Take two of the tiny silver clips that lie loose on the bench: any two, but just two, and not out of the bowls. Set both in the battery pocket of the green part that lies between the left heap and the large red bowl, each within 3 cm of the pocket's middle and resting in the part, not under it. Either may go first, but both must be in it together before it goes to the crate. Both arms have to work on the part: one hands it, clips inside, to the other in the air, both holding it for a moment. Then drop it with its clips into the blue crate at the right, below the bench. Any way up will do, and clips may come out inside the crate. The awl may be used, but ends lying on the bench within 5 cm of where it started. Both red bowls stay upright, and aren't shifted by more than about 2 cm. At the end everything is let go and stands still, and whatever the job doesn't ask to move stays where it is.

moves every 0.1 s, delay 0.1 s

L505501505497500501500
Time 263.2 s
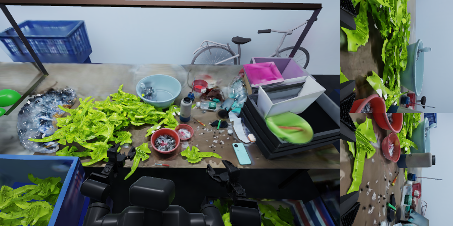C547 R572740375473529592596499528082e575754245 L436737402518526595598499482082e416766285

L511501510495501501500
L522498520492503501491
L527499526489503502491e479477568
L535497536485504504483
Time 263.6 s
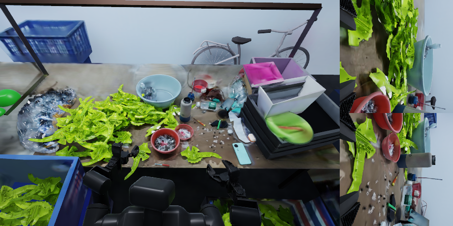C547 R572740375473529592596499528082e575754245 L442739407518536592598499481080e417764298

L543501543479504505486e484448592
L545502537473505506482e481433594
L543502529468506507488e466414587
L526505507464503509490e440395568
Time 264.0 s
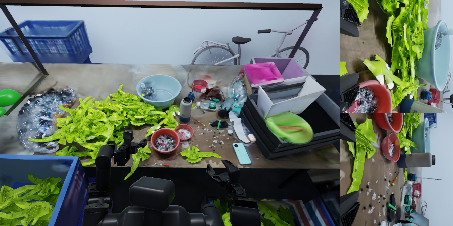C547 R572740375473529592596499528082e575754245 L456740417521554581597498476061e410749322

L505509487462499512494e436386548
L485513471464496513494e447392527
L478513463467496512500e465407514
L478513459476498510495e476438500
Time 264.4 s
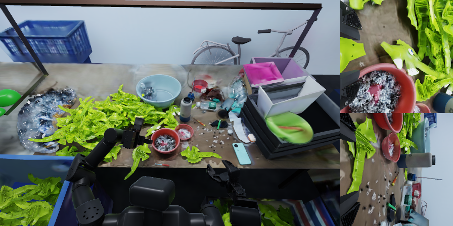C547 R572740375473529592596499528082e575754245 L462743410516586548596497473052e393716339

L482513458485500507500
L484520452495503503500
L483524450503505500500e459500459
L484524453505505499500e461498456
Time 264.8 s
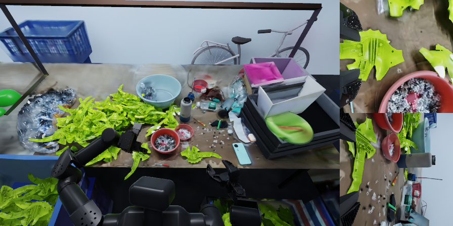C547 R572740375473529592596499528082e575754245 L455749392510594533596499473049e382703334

L485521460505504500500
L491516470503503500500
L493512477502503499500
L496507487
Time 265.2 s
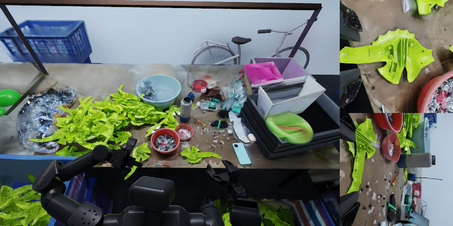C547 R572740375473529592596499528082e575754245 L449757377513592537594500467049e370703320

L496505492
L500502496e497494496
Le498494499
hold
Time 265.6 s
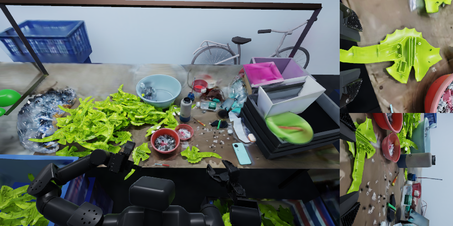C547 R572740375473529592596499528082e575754245 L448759375514591538594499466049e368702316

hold
hold
L500502500
L501505501
L501508501
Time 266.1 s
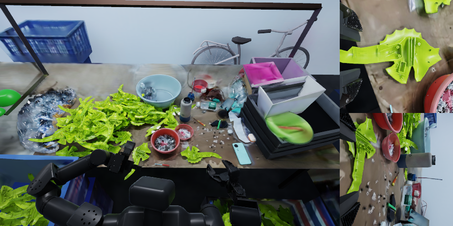C547 R572740375473529592596499528082e575754245 L448759375514591538594500466049e368702316

L501508500
L501508500
L500508500
L500506500
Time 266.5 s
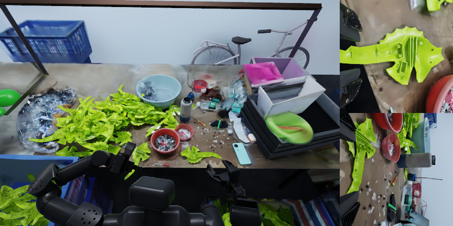C547 R572740375473529592596499528082e575754245 L448762375514591538594500466049e368703316

L500505500
L500505500
L500503500500500500486
L500499500500500500486
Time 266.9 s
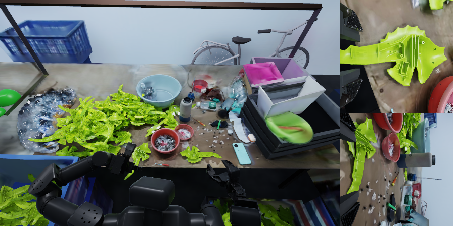C547 R572740375473529592596499528082e575754245 L448764375514591538594500466047e368703316

L500498500500500500484
L500498500500500500490
L500499500500500500483e500494501
L500499500500500500485e500494501
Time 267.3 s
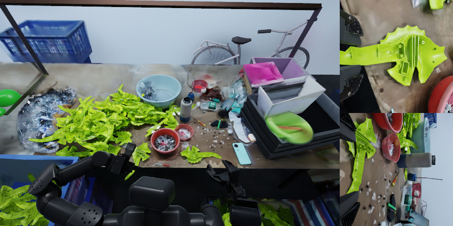C547 R572740375473529592596499528082e575754245 L449763375514591538594500466034e368703316

L499499500500500501485
L500500500500500500485
hold
hold
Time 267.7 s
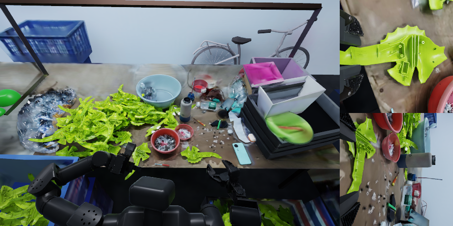C547 R572740375473529592596499528082e575754245 L448763375514591538594500466034e368702316

hold
hold
hold
R500501505497498498500 L497491497
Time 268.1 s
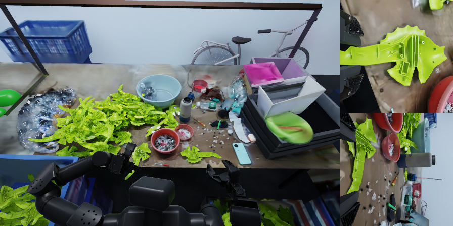C547 R572740375473529592596499528082e576754247 L448763375514591538594500466034e367702316

R499502511495496496500 L494483493
R501501521492494493490 L493467493
R499503526488492492490 L494456494
R500501534485490489483e565460575 L506447501502502500490
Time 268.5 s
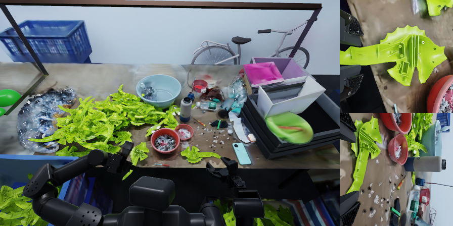C547 R571742381469541586594496535079e589750259 L446755372514592537594499466034e367698315

R500502538483488488486e564440575 L516445505501503500490
R504504539482488487482 L539466509501513500490
R501507538482488487487 L555489512501522500490
R500508538481488487483 L563502510499525500490e539486549
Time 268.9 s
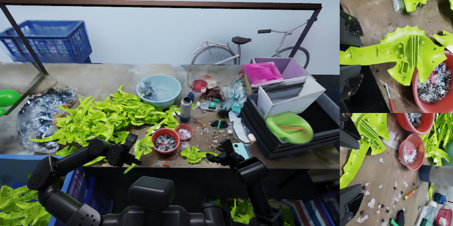C547 R571743396465566566584492553060e612728288 L457738373519591536589500454034e373693324

R502508537481489487488e498434567 L563504511499523500490e544484546
R504509538479488485483e481447573 L561504512501522501490
R506507540477486482488e469447579 L564505511500523501490
R507508541475485480484e459446580 L557505509499520500490
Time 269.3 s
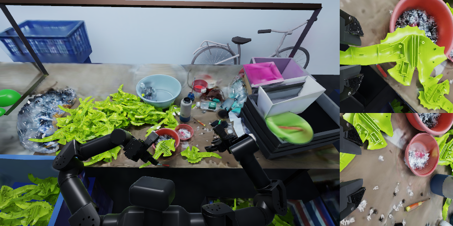C547 R569747407465581546575495566042e613708309 L483740377530592527568500427034e392690342

R510509541475484478489e449444578 L549503508499517500490
R514515541479486477493e447455567 L536502506500512500490
R519521540485490478500e447469556 L528501504500509499490
R517521528491495484500e461485534 L517501503500505500490
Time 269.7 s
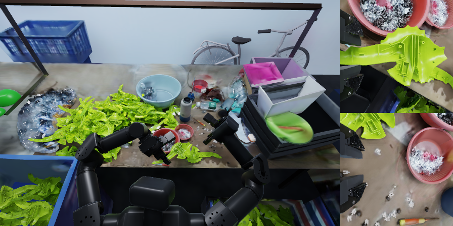C547 R568753420474595519561501579029e601697331 L501741379534592519550500413034e411690351

R510520514495498492500 L511501502499503500490e509491502
R505514506497499496500 L505500501e502487500
R501508503498499498500 L500499503
R501503502
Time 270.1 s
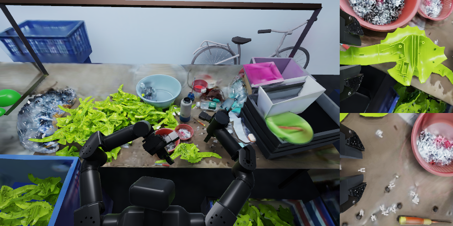C547 R572760426485598510557500582029e591694341 L506742379536592517546499411034e415688352

hold
hold
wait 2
R502502500500500500492
R504503501500500500492
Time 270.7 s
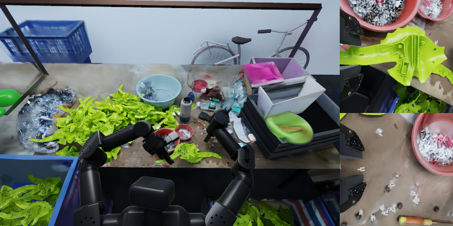C547 R572760426485598510557500582028e590695341 L505742379535592517546499411034e415688352

R504504501500500500494
R503505500
R502507500
R502505500
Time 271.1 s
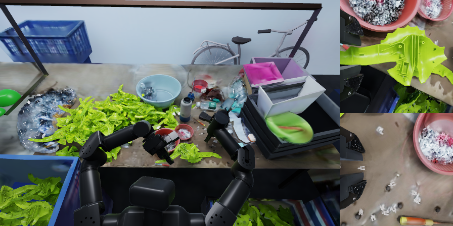C547 R573762427485598510557500582021e590695341 L505742379535592517546499411034e415688352

R501505500
R501506500
R500505499
R500505499
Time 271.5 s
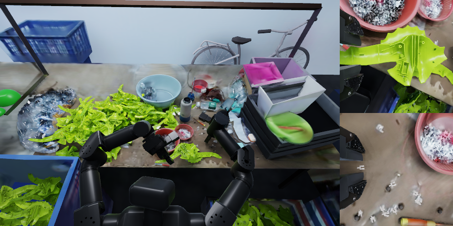C547 R573764427486598510557500582021e590696341 L505742379535592517546499411034e415688352

R501505500
R501507500
R500507500
R500504500500500500491
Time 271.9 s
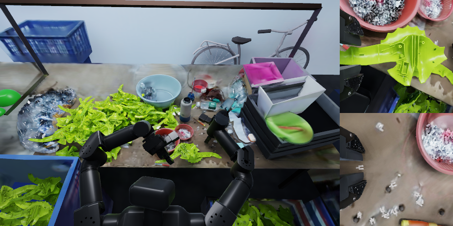C547 R573765427486598510557500582021e590697341 L505742379535592517546499411034e415688352

R500500500500500500491
R500500500500500500493
hold
hold
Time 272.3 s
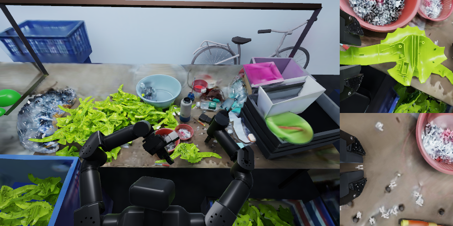C547 R573765427485598510557500582013e590697341 L505742379535592517546499411034e415688352

hold
R500501500500500500493
R500500500500500500493
hold
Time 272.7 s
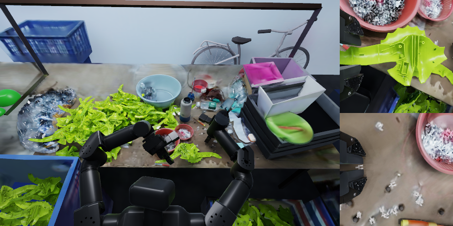C547 R573765427485598510557500582009e590697341 L505742379535592517546499411034e415688352

hold
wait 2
R500492499500500500506
R499483499
R494467496
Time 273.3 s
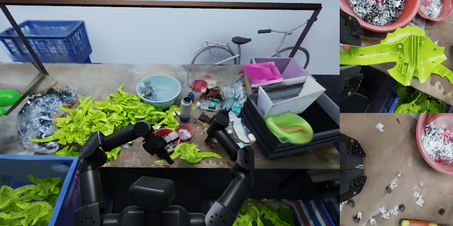C547 R573764426485598510557500582007e590696341 L505742379535592517546499411034e415688352

R490457493501500501500
R482449489503499503500
R478445485504499504500
R471448479503499504500
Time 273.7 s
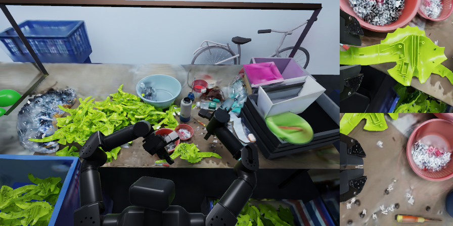C547 R568747422483598511557501582007e592689339 L505742379535592517546499411034e415688352

R466452475503499504500
R459466469504499504500
R455477466504499504500
R452488462503498504500
